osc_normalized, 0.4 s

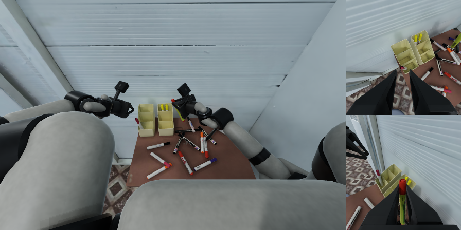R 551 51 236, 63 71 -30, 77 -62 13, 15. L 520 267 225, 64 -30 -71, -43 -90 0, 29. Base. Camera 63 58 654, 70 0 -72, 0 -100 0

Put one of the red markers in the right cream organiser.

[0.227, 0.070, 0.111, 0.343, -0.052, -0.083, 1.00, 0.000, 0.000, 0.000, 0.000, 0.000, 0.000, 0.33, 0.000, 0.000, 0.000]
